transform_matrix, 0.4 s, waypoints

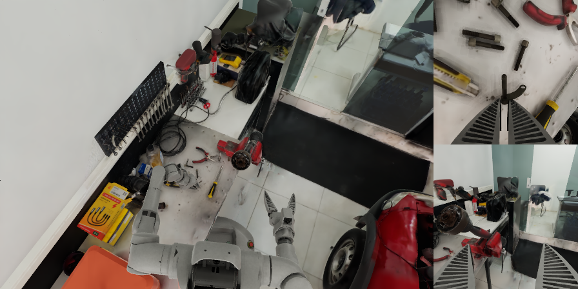R 359 -263 389, 94 -1 -35, 0 -100 1, 119. L 495 158 24, 15 -32 -94, 47 -81 35, 11. Camera -91 8 1562, 50 3 -86, 10 -99 2
right matrix: 0.350 -0.003 0.937 0.359 0.011 -1.000 -0.007 -0.263 0.937 0.013 -0.350 0.389; gripper: 0.119
left matrix: 0.871 0.467 0.150 0.495 0.490 -0.811 -0.319 0.158 -0.027 0.351 -0.936 0.024; gripper: 0.011

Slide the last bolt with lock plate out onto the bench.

left matrix: 0.874 0.462 0.152 0.494 0.486 -0.818 -0.309 0.160 -0.019 0.344 -0.939 0.022; gripper: 0.025
